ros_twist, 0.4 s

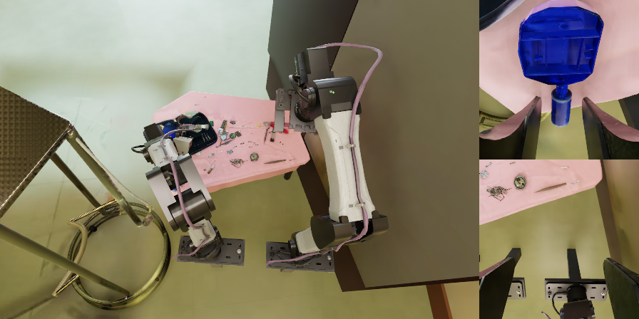R 275 -85 302, 48 1 -88, 1 -100 -1, 87. L 219 287 19, 18 -2 -98, -16 -99 -1, 40. Camera -136 42 906, 46 3 -89, 7 -100 0

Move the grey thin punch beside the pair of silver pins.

right_twist: {linear: {x: 0.000, y: 0.000, z: 0.000}, angular: {x: 0.00, y: 0.00, z: 0.00}}
right_gripper: {position: 0.087}
left_twist: {linear: {x: 0.001, y: 0.002, z: 0.003}, angular: {x: 0.01, y: -0.01, z: 0.00}}
left_gripper: {position: 0.040}
